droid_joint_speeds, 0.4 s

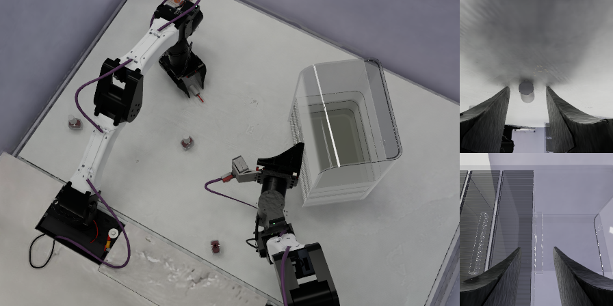R joints 45 98 29 68 27 -89, 369 -98 168, 96 29 -3, 2 2 100, 34. L joints 0 148 131 -80 11 -62, 451 245 12, -12 -18 -98, 89 -45 -2, 42. Camera -108 -178 1449, 29 16 -94, 48 -88 0

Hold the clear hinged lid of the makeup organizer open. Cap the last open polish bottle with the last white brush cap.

[0.00, 0.00, 0.00, 0.00, 0.00, 0.00, 1.00, 0.01, -0.01, -0.02, 0.02, 0.00, 0.00, 1.00]
